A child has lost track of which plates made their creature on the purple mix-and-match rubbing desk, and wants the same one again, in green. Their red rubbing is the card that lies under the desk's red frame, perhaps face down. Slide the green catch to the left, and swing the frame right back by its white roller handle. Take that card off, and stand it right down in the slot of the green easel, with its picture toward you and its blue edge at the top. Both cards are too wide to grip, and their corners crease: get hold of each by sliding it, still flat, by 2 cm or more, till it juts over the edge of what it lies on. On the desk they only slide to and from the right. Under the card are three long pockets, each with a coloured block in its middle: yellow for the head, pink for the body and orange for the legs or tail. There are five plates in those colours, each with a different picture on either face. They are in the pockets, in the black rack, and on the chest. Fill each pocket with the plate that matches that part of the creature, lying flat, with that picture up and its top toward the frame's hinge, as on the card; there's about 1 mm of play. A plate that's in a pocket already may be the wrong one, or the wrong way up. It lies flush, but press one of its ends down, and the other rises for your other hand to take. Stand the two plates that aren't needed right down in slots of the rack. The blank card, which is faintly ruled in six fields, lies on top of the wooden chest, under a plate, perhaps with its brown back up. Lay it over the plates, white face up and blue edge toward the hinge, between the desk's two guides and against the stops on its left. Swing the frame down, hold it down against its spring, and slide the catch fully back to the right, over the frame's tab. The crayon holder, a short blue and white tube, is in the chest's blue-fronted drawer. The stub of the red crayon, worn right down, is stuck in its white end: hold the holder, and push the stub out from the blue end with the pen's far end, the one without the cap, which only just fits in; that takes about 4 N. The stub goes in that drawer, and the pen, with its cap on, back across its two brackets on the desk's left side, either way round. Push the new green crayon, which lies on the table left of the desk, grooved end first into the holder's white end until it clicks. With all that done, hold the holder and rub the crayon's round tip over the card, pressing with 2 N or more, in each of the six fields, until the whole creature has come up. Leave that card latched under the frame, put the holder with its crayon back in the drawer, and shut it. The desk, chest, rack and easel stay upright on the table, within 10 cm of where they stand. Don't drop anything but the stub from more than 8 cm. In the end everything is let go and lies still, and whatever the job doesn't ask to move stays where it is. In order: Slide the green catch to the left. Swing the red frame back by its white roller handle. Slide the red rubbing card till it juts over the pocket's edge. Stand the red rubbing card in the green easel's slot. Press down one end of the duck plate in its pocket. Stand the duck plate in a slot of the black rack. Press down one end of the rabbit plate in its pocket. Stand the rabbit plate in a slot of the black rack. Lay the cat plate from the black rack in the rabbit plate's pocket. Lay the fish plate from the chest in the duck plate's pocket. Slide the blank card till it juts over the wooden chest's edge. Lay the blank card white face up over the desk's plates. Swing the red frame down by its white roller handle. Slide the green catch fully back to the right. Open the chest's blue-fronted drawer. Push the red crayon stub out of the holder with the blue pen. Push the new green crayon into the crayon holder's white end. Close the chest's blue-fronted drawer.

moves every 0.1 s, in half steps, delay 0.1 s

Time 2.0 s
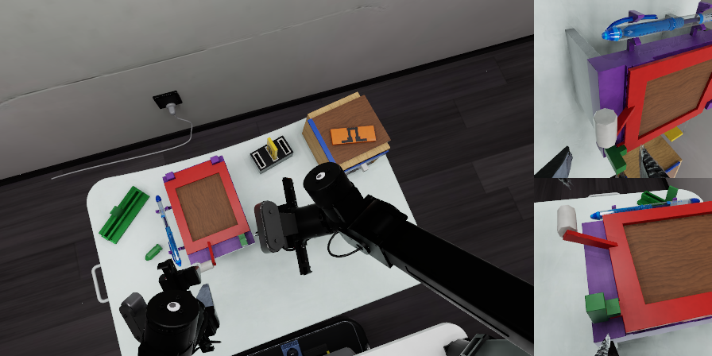C576 R497665264420558486482500598000 L472659246508583555470449581044

R499496497
hold
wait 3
R484506492
R468512484499498502500
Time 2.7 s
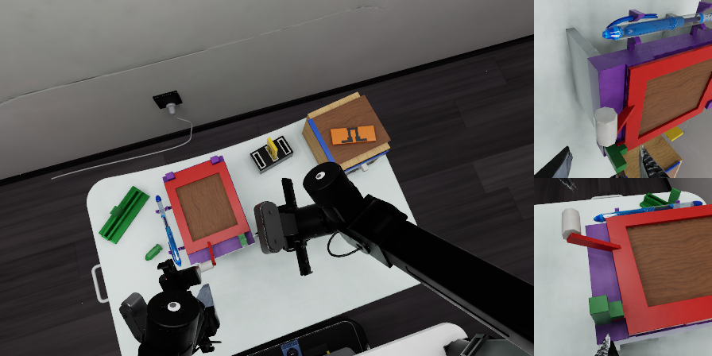C576 R496665263420558484481500598000 L473659246508583555470449581044

R463510484
R468506494
R473502498
R471500498
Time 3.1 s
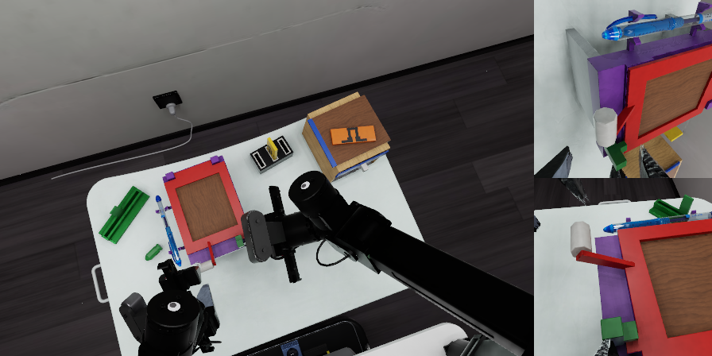C576 R491666260420557482479501598000 L472659246507583555470449581044

R481500499
R492500504
R520496514
R547492524
